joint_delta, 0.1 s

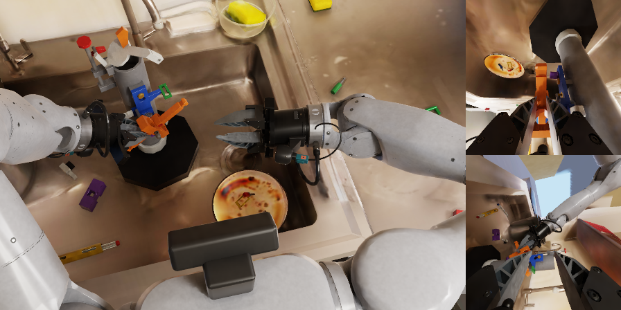R joints -9 -13 -19 -116 -19 -36 -19, 346 -48 352, 21 98 -4, 18 1 98, 37. L joints -40 -75 92 -102 69 32 32, 439 96 238, 20 -68 -70, 96 27 2, 14. Camera -71 19 1115, 43 -9 -90, -21 -98 0

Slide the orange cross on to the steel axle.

R500500500500500500500499 L502501499502500500503486
